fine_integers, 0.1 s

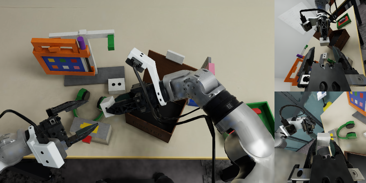R 298 43 178, -13 93 -34, 73 -15 -66, 36. L 275 97 188, 48 -87 -8, -67 -31 -68, 56. Camera 78 -9 677, 46 -1 -89, -1 -100 0
29836,4348,17754,-17424,-8624,-4349,3593,27451,9720,18799,13282,-17039,19707,5567

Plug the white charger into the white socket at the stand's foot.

29710,4745,18618,-17039,-8439,-4395,0,27269,9672,18703,13267,-16948,19657,5612
